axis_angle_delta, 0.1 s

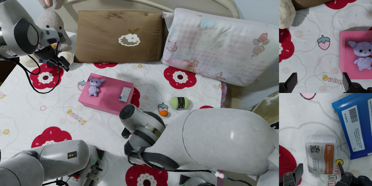R 173 -22 48, -16 -36 -92, 98 -20 -9, 71. L 384 527 265, -1 1 -100, -2 -100 -1, 89. Camera 104 23 867, 39 10 -92, 26 -97 0

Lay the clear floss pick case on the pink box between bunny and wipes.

right position: 0.1 -0.7 -1.4; rotation: -0.30 -0.95 0.05 1.7; gripper: 7.2
left gripper: 9.0
